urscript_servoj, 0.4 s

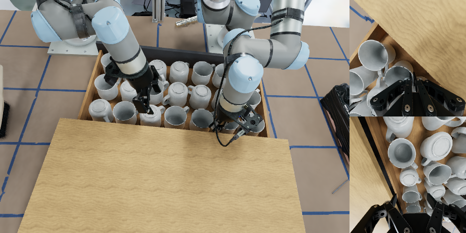R joints 108 -80 111 -132 -73 124, 465 -2 158, 8 32 -94, -97 25 1, 87. L joints -93 -105 -111 -56 92 -42, 518 232 88, -3 5 -100, 63 -77 -6, 8. Camera 878 14 795, -49 7 -87, 2 100 7
servoj([1.8866, -1.3965, 1.9429, -2.3119, -1.2805, 2.1622]) # right
rq_move(1) # right
servoj([-1.6168, -1.8378, -1.9331, -0.9687, 1.6135, -0.7397]) # left
rq_move(232) # left

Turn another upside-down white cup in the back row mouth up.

servoj([1.8823, -1.3938, 1.9479, -2.3196, -1.2784, 2.1573]) # right
rq_move(0) # right
servoj([-1.6168, -1.8398, -1.9358, -0.9641, 1.6137, -0.7401]) # left
rq_move(255) # left
